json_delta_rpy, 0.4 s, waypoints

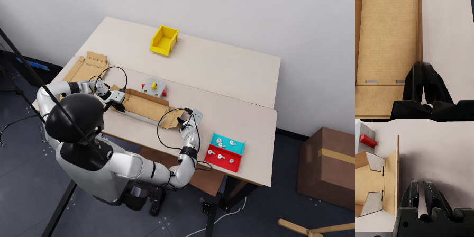R 333 -187 20, 57 40 -72, -2 -87 -50, 9. L 282 96 40, 1 -58 -81, -100 -1 -1, 3. Camera -145 -360 937, 46 19 -86, 38 -92 0

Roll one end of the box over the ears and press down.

{"right": {"position": {"x": 1.3, "y": 49.2, "z": 20.0}, "rotation": {"roll": 0.3, "pitch": -0.8, "yaw": 0.6}, "grip": 0.45}, "left": {"rotation": {"roll": 0.1, "pitch": 0.6, "yaw": 0.1}, "grip": 0.00}}
